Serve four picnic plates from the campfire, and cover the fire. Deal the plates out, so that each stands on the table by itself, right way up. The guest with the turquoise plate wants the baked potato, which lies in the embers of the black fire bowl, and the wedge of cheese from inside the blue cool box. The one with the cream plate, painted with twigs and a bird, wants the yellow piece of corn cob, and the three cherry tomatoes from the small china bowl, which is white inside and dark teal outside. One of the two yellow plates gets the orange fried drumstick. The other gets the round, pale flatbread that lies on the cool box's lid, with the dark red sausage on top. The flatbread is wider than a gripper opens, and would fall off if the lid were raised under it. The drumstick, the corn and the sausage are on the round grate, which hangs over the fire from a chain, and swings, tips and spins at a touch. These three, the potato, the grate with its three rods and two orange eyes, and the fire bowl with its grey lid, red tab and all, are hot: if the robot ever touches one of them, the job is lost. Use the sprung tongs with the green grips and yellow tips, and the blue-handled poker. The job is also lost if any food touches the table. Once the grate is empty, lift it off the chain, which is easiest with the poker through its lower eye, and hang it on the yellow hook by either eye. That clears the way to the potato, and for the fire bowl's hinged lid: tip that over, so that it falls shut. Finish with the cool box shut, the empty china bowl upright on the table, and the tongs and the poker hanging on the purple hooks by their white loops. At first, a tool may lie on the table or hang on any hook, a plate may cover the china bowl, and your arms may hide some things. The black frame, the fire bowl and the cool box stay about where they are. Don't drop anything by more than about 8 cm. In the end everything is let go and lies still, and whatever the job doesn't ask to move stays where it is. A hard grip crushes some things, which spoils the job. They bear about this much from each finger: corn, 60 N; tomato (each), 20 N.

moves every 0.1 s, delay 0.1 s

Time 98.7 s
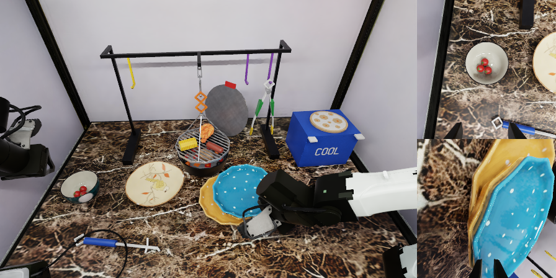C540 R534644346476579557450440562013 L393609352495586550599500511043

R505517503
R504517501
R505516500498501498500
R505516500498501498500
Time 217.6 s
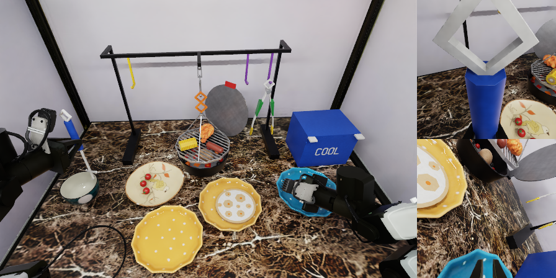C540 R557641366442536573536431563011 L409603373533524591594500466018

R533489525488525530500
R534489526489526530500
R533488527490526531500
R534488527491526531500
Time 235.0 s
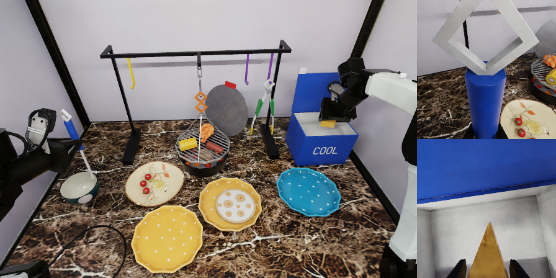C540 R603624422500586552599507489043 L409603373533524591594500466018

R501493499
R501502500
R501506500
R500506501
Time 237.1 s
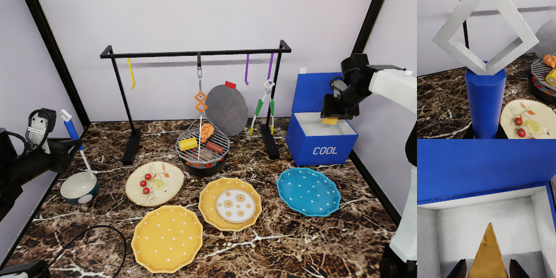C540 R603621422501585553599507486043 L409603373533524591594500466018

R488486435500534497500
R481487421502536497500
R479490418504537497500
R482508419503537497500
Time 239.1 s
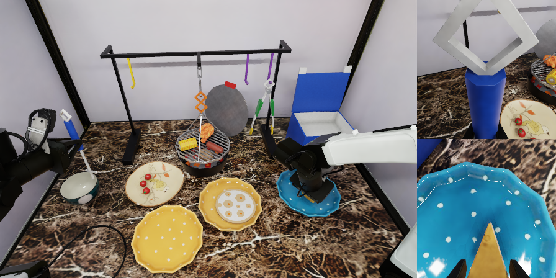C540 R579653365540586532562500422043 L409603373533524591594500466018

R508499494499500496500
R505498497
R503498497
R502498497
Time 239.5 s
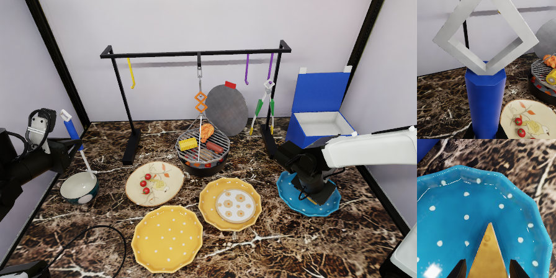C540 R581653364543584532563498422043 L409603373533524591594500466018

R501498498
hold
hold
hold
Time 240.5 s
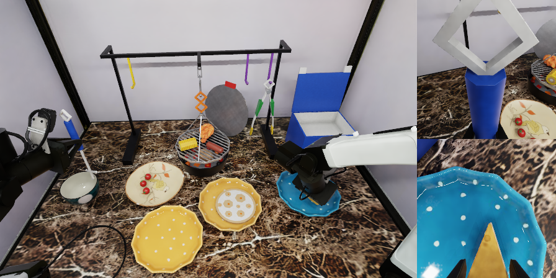C540 R581653363544584532562497422043 L409603373533524591594500466018

R500514500
R499518501
R498515503
R497512504
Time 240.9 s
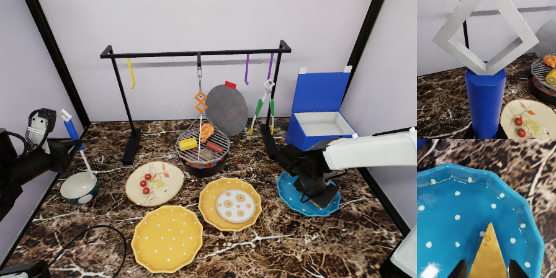C540 R582654362544584531562496422042 L409603373533524591594500466018

R497509503501500500514
R498507502500500500512
R499506501500500500510
R499504501
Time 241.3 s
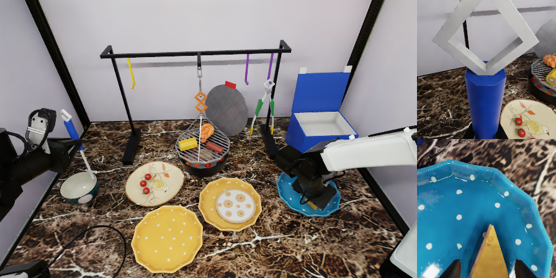C540 R581656363544584531562497422053 L409603373533524591594500466018

R498496499
R497488498
R496479496
R494470496
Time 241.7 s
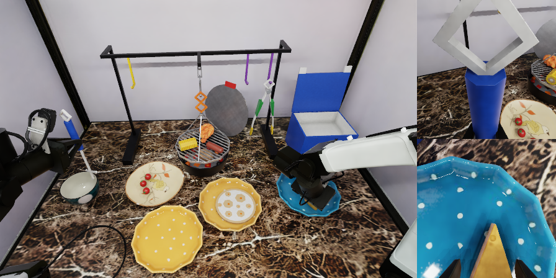C540 R581657362544584532563497422053 L409603373533524591594500466018

R494465498
R493463501
R496471500
R499479499
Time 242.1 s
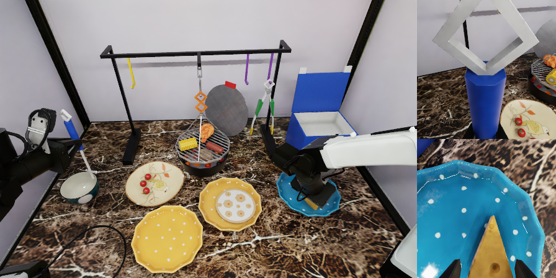C540 R579652361544584532563496422053 L409603373533524591594500466018

R500484500
R499485502
R498485503
R498485503
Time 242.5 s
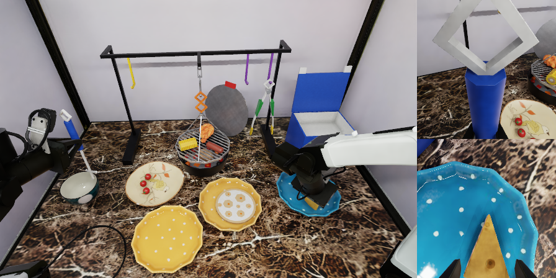C540 R580650361545584530562495422053 L409603373533524591594500466018

R498486503
R498490502
R500496501
hold
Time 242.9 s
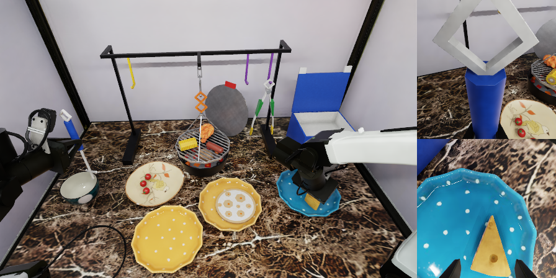C540 R579647361543584532562498422053 L409603373533524591594500466018

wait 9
R498496512504499505500
R496490524507498509500
R500475542514499516506
R503461556520501522506
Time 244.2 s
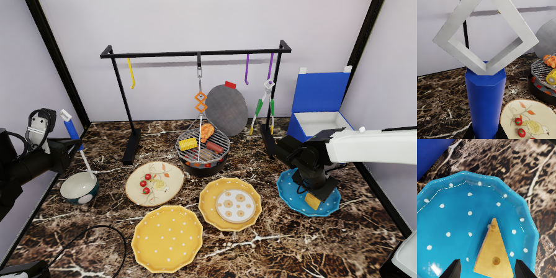C540 R580646364542584533562500422054 L409603373533524591594500466018

R504448567524501526508
R503441572526501527500
R502442573525500526506
R502443572525499526500
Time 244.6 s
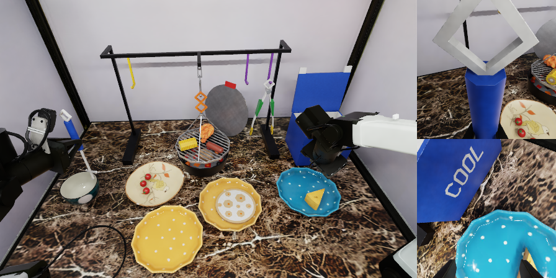C540 R585634381529583548553528420063 L409603373533524591594500466018

R503443571525500526506
R503443572525500526500
R503443573525500525506
R503443574525500525500
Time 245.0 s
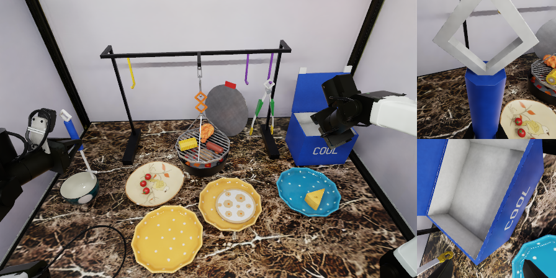C540 R590619400516576563538555425069 L409603373533524591594500466018

R504440574527501526506
R505437574529501527500
R506437571530502526506
R507438567530501526500
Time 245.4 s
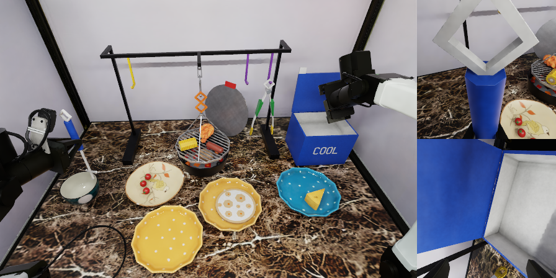C540 R595606420506564577520575436076 L409603373533524591594500466018

R506449554524501519500
R505460541519500514500
R500470526514498508500
R497476516511497506500
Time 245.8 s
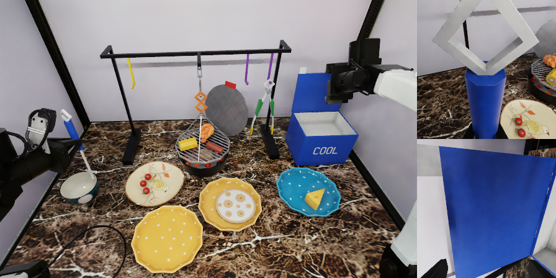C540 R599597435502551586504586449078 L409603373533524591594500466018

R496479511509497504500
R496479510509497504500
R496480509509497503500
R496481509509496503500
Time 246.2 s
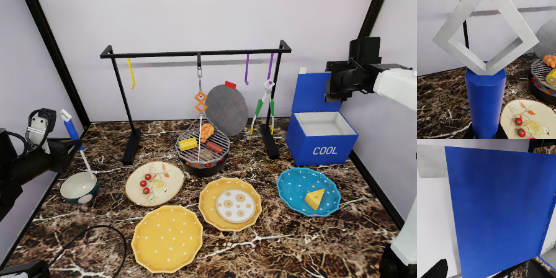C540 R599596436501550587502587450078 L409603373533524591594500466018

R497483508508497502500
R498486506506498501500
R499491504504499501500
R499496502
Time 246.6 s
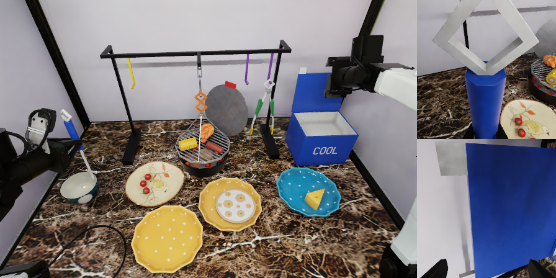C540 R599592438499544590501590456078 L409603373533524591594500466018

hold
R500503500
R501504499
R501503499
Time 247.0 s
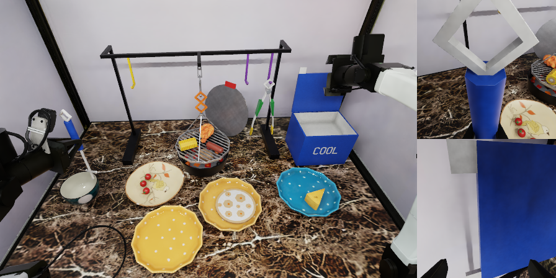C540 R598591438498543590501590457078 L409603373533524591594500466018

R501502499
R500502499
R500502499
R500502499
R500502499
R500502499
R500502499
R500502499
R500502499
R500502499
R500502499
R500506506
R499510514
R499513522
R499514527
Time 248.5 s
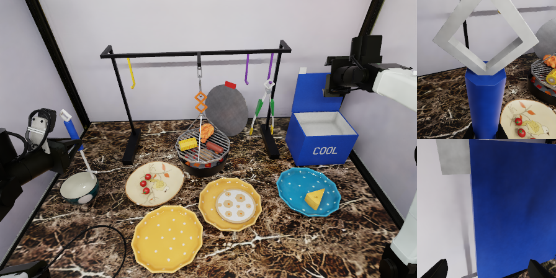C540 R598593440498544590501590456078 L409603373533524591594500466018

R499512525501499500500
R499508523
R498508514501499500500
R499509507499499499500
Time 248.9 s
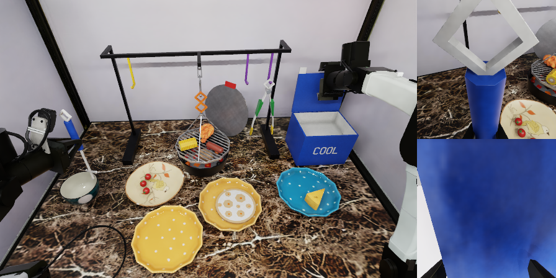C540 R598601447498548588501588452078 L409603373533524591594500466018

R500510498498500499500
R500513493496500499500
R500514482493500499500
R499515470491499500500
R500517458488499500500
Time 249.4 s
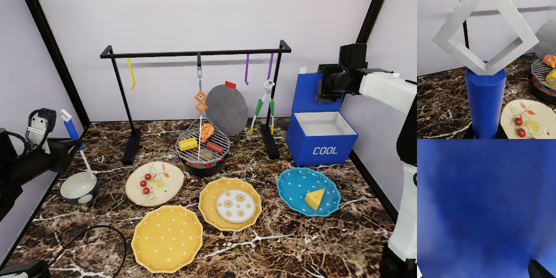C540 R598603447498549587501587451079 L409603373533524591594500466018

R500519448485499499500
R500521443483500499500
R500524440483500499500
R500523450485499499500
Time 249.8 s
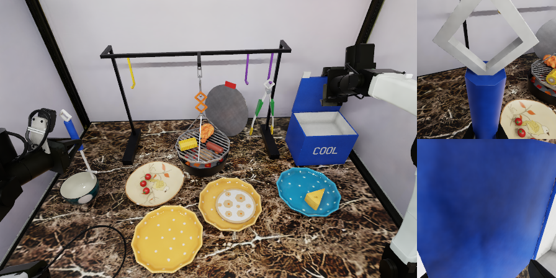C540 R598602436497554584501584446079 L409603373533524591594500466018

R500526450484499499500
R500528449484499499500
R500527454485499499500
R500531450484499499500
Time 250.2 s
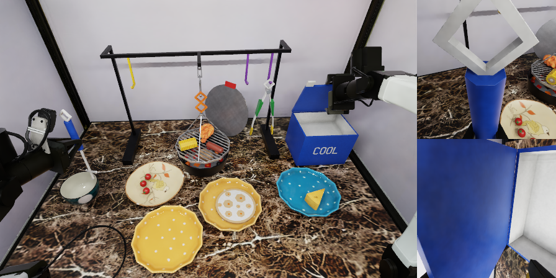C540 R599605425497561579501579439079 L409603373533524591594500466018

R501531450484499499500
R501529455486499499500
R501533455485499499500
R500535458486499498500
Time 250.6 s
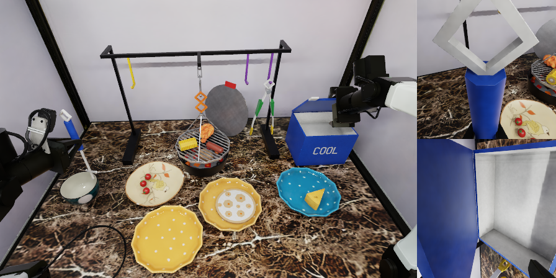C540 R599612414497570571501571430079 L409603373533524591594500466018

R500530466488499498500
R500533469489499498500
R501531475490499498500
R501529477492499498500
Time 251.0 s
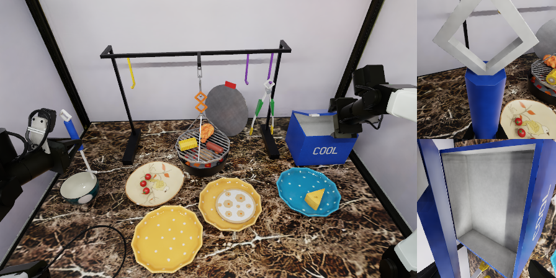C540 R599619407497577564501564423079 L409603373533524591594500466018

R501526481493499498500
R501523485495499498500
R501521488496499498500
R501518490497499498500
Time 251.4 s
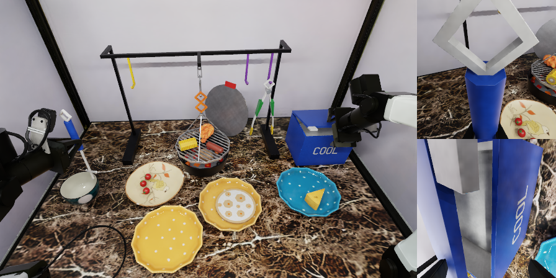C540 R599626403497581559501559419079 L409603373533524591594500466018

R501517491498499498500
R501517492498499498500
R501518492498499498500
R501517493498499498500
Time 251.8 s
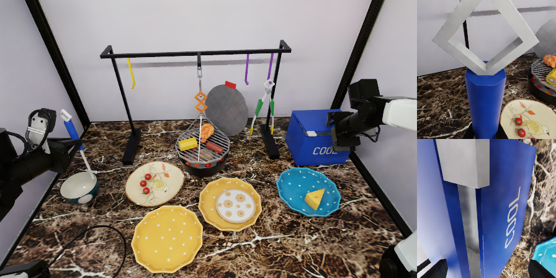C540 R599629402497581558501558419079 L409603373533524591594500466018

R501518493497499498500
R501516494497499498500
R501515494497499498500
R501515494497499498500
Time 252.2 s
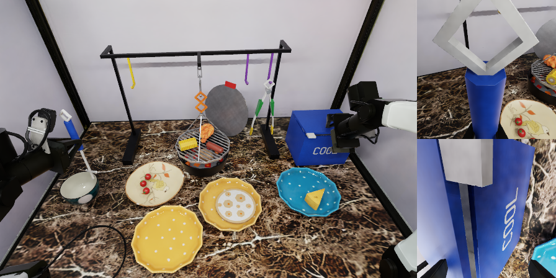C540 R599630402497581558501558419079 L409603373533524591594500466018

R501514494497499498500
R501514493497499498500
R501514493497499498500
R501513494497499498500
R501508496
R501506497
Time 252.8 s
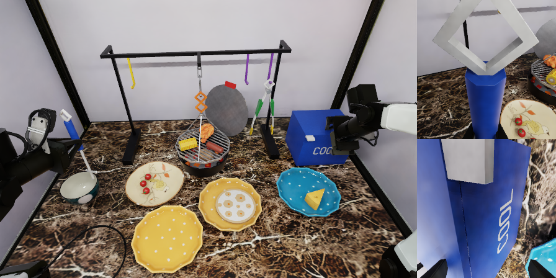C540 R599632401497582557501557418079 L409603373533524591594500466018

R501506496
R501499490496500499500
R501492484493500500500
R503482471494500498500
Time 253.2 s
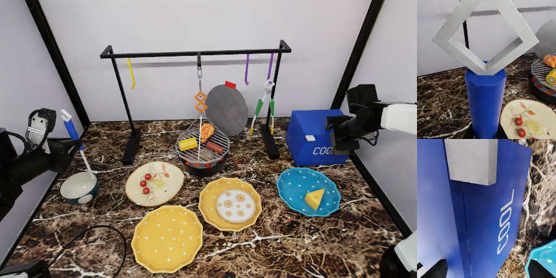C540 R599632401498582558503558418079 L409603373533524591594500466018

R506472458495500497500
R503460459502498490500
R500453467510495484500
R489455488516490476500
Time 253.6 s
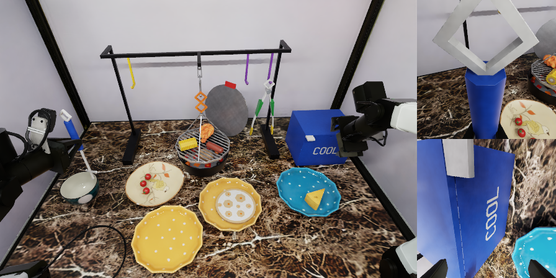C540 R600626393501583556506556418079 L409603373533524591594500466018

R478460504518486471500
R470464518520483468500
R469463524522483467500
R468460526524483467500
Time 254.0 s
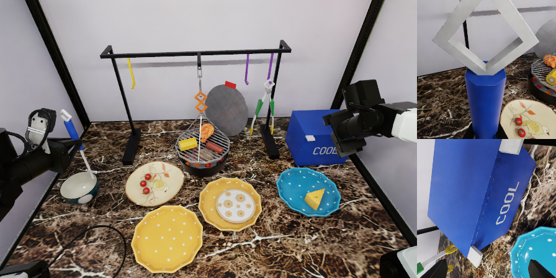C540 R592619392509573568534561429079 L409603373533524591594500466018

R466458527526483467500
R464460528526483468500
R462463528526483468500
R461466528525483468495
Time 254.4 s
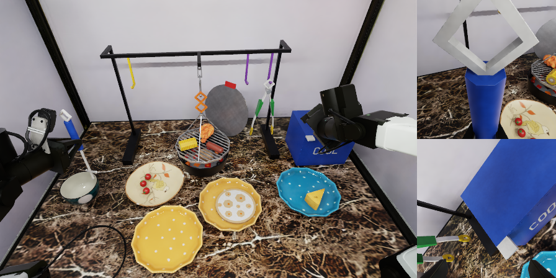C540 R580613398512555582566558452079 L409603373533524591594500466018

R459467527526483469495
R457467525526482470495
R455468524527481470500
R455471521527480471500
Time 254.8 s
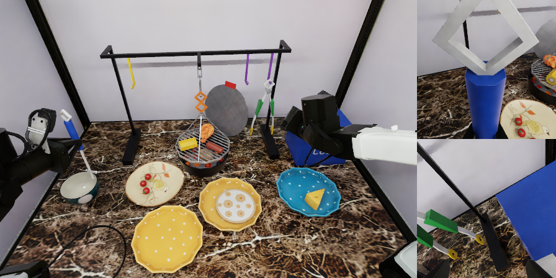C540 R567612404507537593589539477074 L409603373533524591594500466018

R456473520527480471500
R460478517525481473500
R462481515523481476500
R469484516518484483500
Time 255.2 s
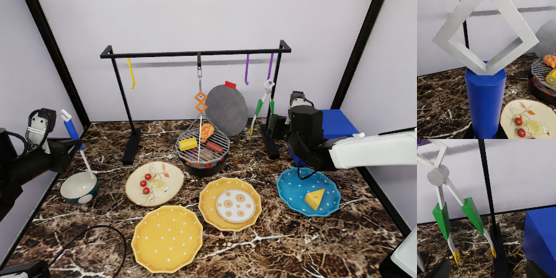C540 R556614410498521598599512500074 L409603373533524591594500466018

R474486518513487489500
R482485522509492496500
R489482526507497501500
R491473522508498505500
